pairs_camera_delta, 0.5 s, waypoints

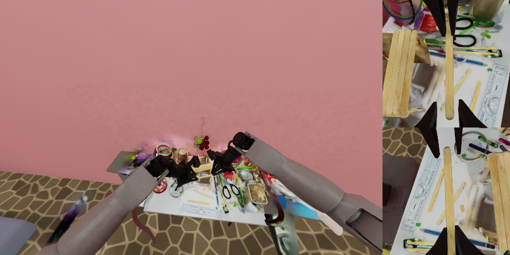R 112 222 655, -55 77 32, -19 -50 85, 8. L 18 236 638, 69 43 58, 23 63 -74, 21. Base. Camera 755, 0 -76 -65

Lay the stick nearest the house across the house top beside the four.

R: position x=+0 y=+0 z=+0 grip=-2 | L: position x=+6 y=+4 z=+2 rotation rx=-0.1 ry=+0.2 rz=+0.1 grip=+1 | base forward=+0 left=+0 turn_left=+0.0
